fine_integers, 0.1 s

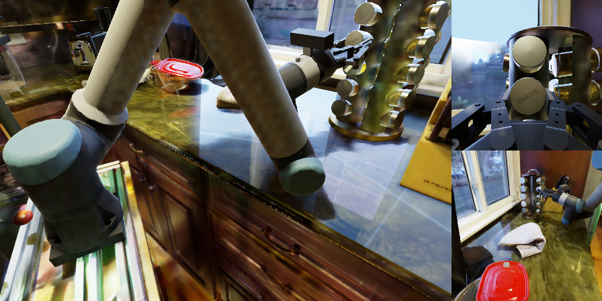R 678 -50 234, 97 8 23, 8 -100 0, 41. Camera 144 -453 355, 34 75 -57, 90 -44 -5
67782,-5005,23388,-19039,-803,-24146,4085

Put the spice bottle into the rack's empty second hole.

68103,-5063,23283,-19036,-808,-24147,81
